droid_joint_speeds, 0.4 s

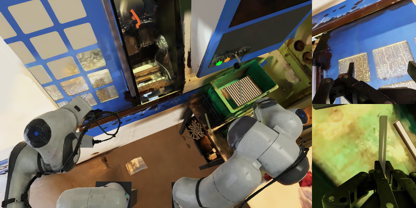R joints -32 27 -16 -124 31 146 19, 384 -614 25, 11 12 -99, 99 -6 11, 12. L joints 2 -64 7 -161 5 127 5, 351 260 391, 49 0 -87, 2 100 1, 88. Camera 76 -40 1143, 38 2 -93, 1 -100 -1

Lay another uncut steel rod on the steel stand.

[0.26, -0.83, -0.10, -0.35, -0.80, -0.31, 0.02, 1.00, 0.00, 0.00, 0.00, 0.00, 0.00, 0.00, 0.00, 0.01]
